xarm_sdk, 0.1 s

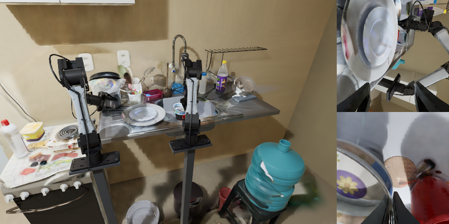R 418 -375 -44, 10 6 -99, -88 -46 -11, 5. L 324 124 132, 7 -91 -40, 7 -40 92, 57. Camera -638 75 608, 83 -24 -50, -28 -96 0
right.set_servo_cartesian([417.6, -374.7, -43.6, -173.5, 0.5, -62.6])
right.set_gripper_position(47)
left.set_servo_cartesian([323.6, 124.1, 132.0, 113.7, 2.1, 5.3])
left.set_gripper_position(495)

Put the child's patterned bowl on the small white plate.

right.set_servo_cartesian([417.3, -371.0, -3.7, -173.0, 0.1, -61.6])
right.set_gripper_position(0)
left.set_servo_cartesian([323.6, 124.1, 132.0, 113.8, 2.1, 5.4])
left.set_gripper_position(498)
